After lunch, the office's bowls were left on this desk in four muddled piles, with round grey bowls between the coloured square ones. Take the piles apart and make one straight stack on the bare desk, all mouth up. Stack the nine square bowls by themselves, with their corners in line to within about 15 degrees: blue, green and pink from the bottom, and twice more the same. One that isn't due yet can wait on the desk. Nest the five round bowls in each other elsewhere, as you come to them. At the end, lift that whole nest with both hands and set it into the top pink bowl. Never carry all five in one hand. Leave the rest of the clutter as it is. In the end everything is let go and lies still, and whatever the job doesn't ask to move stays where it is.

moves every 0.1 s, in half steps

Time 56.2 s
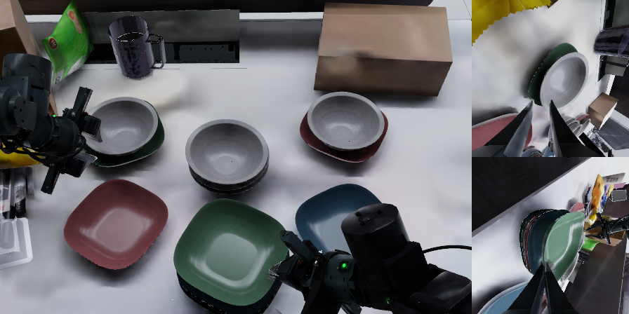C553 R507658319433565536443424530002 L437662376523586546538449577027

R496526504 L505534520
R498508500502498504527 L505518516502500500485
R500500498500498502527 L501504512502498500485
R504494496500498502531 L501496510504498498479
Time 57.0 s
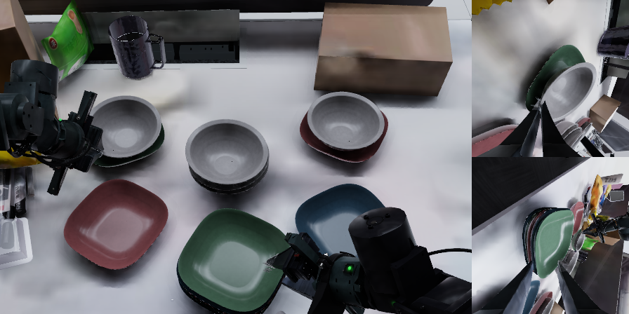C553 R509657319432563537444422528040 L438666378523586546538448577005

R513470487 L500474502
R511462489 L500448502
R510462491 L500424502
R506478490 L500426502
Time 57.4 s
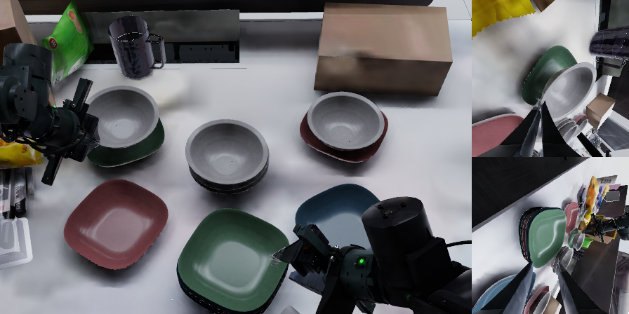C553 R511650318431563537444422528040 L438657378523586547538448577005

R504494492 L500446500
R502504494 L500476498
R500502496 L500488498
R500500496 L500490502
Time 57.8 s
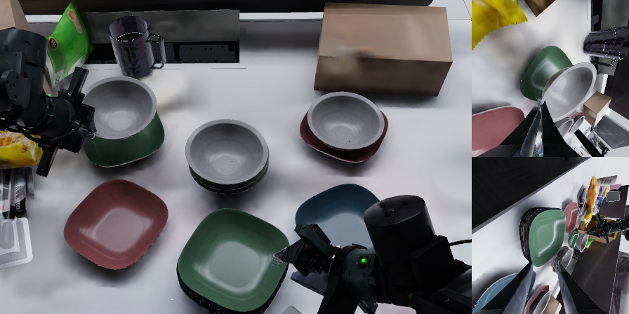C553 R511650317432563537443423528040 L438653378523586546538449577005

R500500496 L500490502
L500490504
L500490504
L500492502
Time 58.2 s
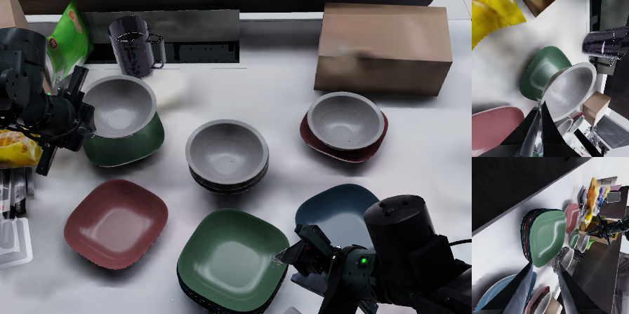C553 R511650317432564536443423529040 L438653378523586546538448577005

L500496500
hold
hold
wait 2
R507500510 L506496498
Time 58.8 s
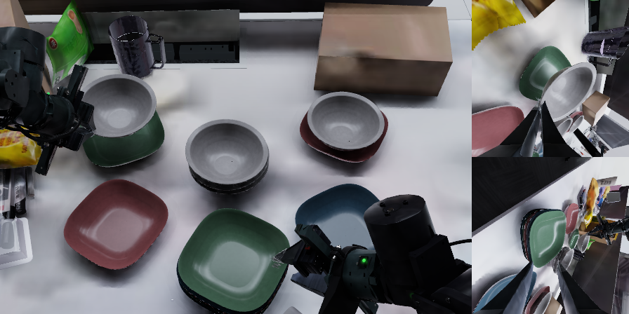C553 R511650317431564536443423529040 L438652378523585547538448577004

R517502523498500496500 L512490497
R537506554496500492500 L529480489498500500496
R552510573495500488500 L541474482
R569512594493502486495 L561466475494502498496
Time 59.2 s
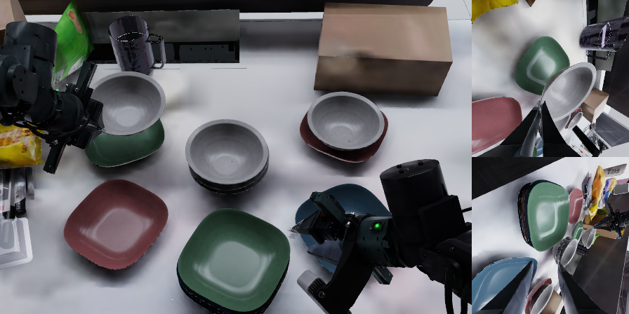C553 R519650329435567536441426532039 L443649376523586546538448577004

R575514600491500486495 L572460470494502498496
R581514606489500483494 L584468462494502498496
R579516604489498483500 L590478458494502498496
R577516602489498483500 L592492459494502498496
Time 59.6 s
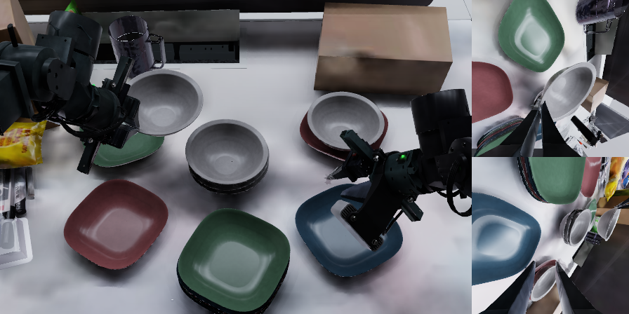C553 R534651352443575534435434537033 L460643370527586543539449577004

R579516600489498485500 L590500458492500498496
R579516600487498485495 L588504460492500498496
R579516600487500485495 L584504462494500498496
R572518588487500485495 L570502469
